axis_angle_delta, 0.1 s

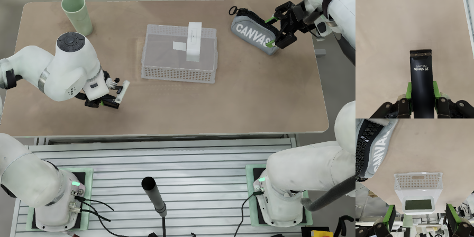R 455 -343 188, 6 58 -82, -99 10 0, 82. L 281 233 69, 0 0 -100, -96 29 0, 30. Camera -182 -28 1085, 35 -1 -94, -2 -100 0

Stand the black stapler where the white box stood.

right position: 0.0 0.0 0.0; rotation: -0.91 0.18 -0.36 0.1
left position: 0.7 6.7 -0.4; rotation: 0.26 -0.65 -0.72 0.3; gripper: 0.0
